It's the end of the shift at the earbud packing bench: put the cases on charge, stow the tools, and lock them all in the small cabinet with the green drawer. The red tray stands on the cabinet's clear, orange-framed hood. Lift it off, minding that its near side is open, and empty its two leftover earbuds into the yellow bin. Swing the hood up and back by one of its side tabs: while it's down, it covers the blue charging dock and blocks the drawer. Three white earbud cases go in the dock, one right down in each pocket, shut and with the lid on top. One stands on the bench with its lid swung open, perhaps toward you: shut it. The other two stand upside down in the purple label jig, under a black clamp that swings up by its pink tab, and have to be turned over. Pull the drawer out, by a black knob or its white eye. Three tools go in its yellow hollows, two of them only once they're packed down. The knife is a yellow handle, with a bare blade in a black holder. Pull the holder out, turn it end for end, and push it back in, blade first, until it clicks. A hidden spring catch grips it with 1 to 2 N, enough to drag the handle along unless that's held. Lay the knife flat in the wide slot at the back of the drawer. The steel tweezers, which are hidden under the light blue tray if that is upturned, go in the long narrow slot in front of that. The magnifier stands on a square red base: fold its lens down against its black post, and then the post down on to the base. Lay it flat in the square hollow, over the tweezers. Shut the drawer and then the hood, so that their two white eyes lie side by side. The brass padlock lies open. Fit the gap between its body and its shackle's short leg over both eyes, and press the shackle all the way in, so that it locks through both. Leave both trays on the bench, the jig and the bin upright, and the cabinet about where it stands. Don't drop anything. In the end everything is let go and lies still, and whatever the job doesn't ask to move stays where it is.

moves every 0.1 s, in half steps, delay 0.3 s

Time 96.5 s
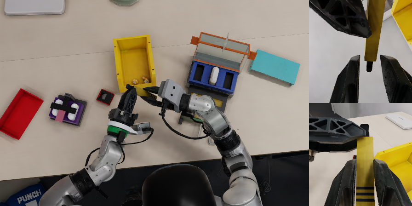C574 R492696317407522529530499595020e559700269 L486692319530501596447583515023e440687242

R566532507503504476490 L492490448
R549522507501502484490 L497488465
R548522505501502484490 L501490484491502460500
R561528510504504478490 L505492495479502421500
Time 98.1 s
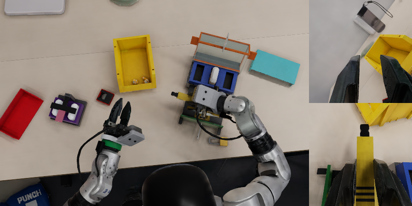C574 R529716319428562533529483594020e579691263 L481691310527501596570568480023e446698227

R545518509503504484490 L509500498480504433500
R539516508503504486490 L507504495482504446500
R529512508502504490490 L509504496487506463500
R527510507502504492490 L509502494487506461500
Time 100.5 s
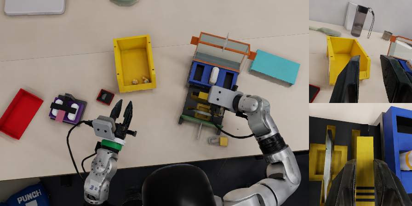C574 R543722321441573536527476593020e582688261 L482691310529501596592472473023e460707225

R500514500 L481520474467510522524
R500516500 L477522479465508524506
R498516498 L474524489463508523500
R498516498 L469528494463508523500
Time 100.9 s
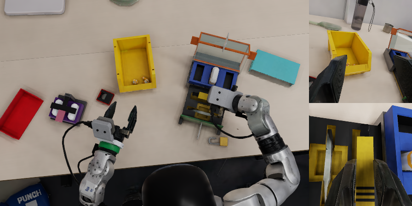C574 R543723322441572536528476593020e582689261 L481693307532514594593476472060e456705227

R498514498 L463532503461508521500e449452543
R498514498 L460534509461506521500
R498510498 L460534517461506521500
R498508498 L461536521461506521500
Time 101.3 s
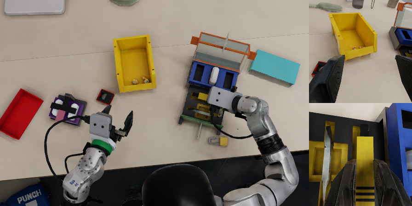C574 R543725322441572536528476593020e582689260 L477696306535537586594485469060e448698234

R497504495 L458544527459506521500
R497504493 L456550528459506521500e479436547
R496504491 L454560536461506523500e487436548
R496500491 L447566545465502526500
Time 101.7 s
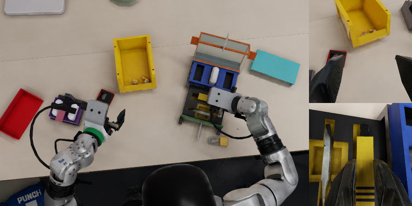C574 R544726321441572536528476593020e582690260 L472701309533559574593491465060e442689243

R495500495 L459566545470502521500
R496498497 L456558538476498520500
L465546534483498515500
L468532530487498514500
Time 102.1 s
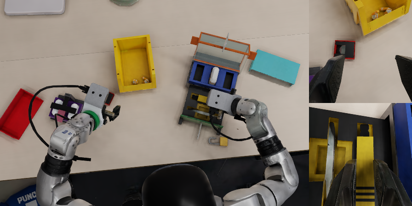C574 R543727320441573536527476593020e582690259 L467712315528578556592495461060e441680252

L475516526494498509500
L475510522497496507500
L479506523499496506500
L481502523499498506500
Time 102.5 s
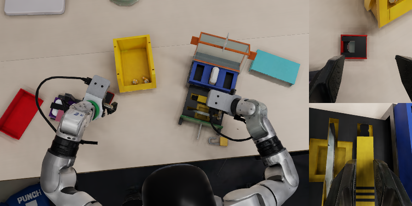C574 R543727320441573536527476593020e582690259 L464720319523586546591497459060e444677259

L479500523501498506500
L481500523501498506500
L483498523501498506500
L481496523501496506500
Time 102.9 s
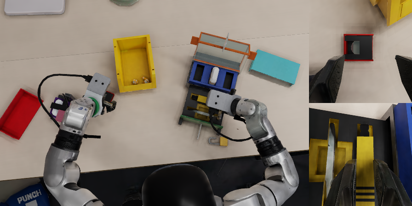C574 R543727320441573536527476593020e582690259 L462724320522588542591497459060e446676261

L481494517503496505500
L485488515506496503500
L487484514506496501500
L488486512506496503500
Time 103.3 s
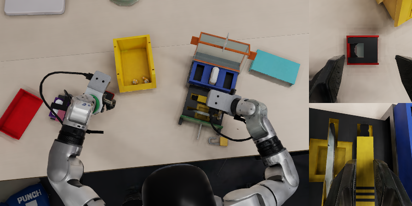C574 R543727320442573536527475593020e582690259 L462726322520590540591498458060e448676263

L488486512506496501500
L488484512506496501500
L492486511
L492490509
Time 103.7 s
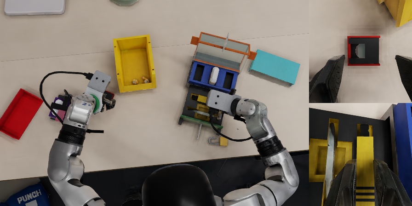C574 R543727320442573536527475593020e582690259 L461726322520589541591499458060e448675264

L495492505
L497496504
hold
hold
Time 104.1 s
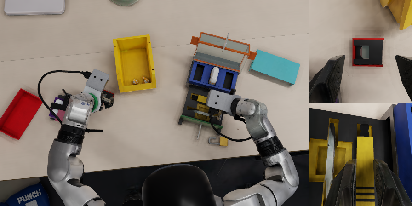C574 R543727320442573536527475593020e582690259 L460724323519589542591500460060e448675264

hold
hold
R500500500500500500514
R500500500500500500510
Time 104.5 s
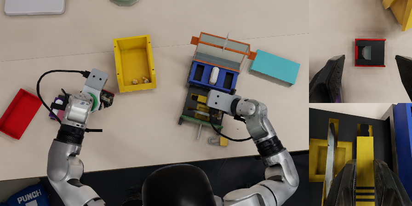C574 R543727320442573536527475593020e582690259 L460724323519588543592500460060e448675264

R500500500500500500506
hold
hold
hold
R500484500 L502508500
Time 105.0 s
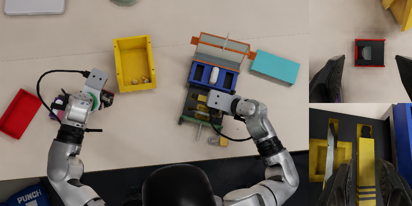C574 R543727320442573536527475593028e582690259 L460724323519588543592500460060e448675264

R500468500 L504514503
R510454492497502506500 L502520502
R519448485495504513500 L498524500
R540456471492508521500 L498522498
R552466463489508524500 L500518498
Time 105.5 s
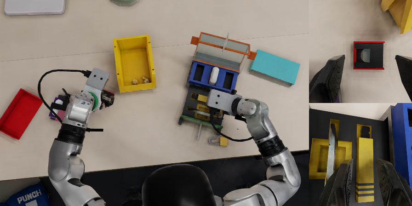C574 R544723319442573536527476593028e584688258 L461725324519588543591500459060e449676264

R551468467491508525500 L498516498
R548466475495508524500 L498516498
R543472476494508521500 L498516498
R538476481497506518500 L498514498
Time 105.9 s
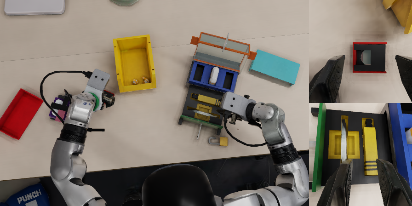C574 R553718312435569533534487593028e588685251 L461728325519588544591500460060e449677264

R533478486497504516500 L499512496
R524484490498504512500 L499510496
R520488492498504510500 L501510496
R518490491498504508500 L498512498
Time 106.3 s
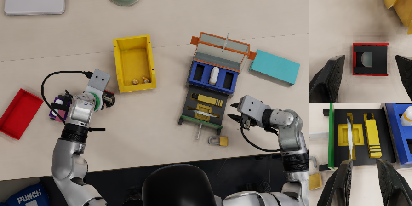C574 R559716308431564533538493592028e589684247 L461729325519588544592500460060e450677265

R518492491498504508500 L499512496
R516492491498504508500 L499512496
R516492491496502509500 L501510496
R516492491496502509500 L498510498
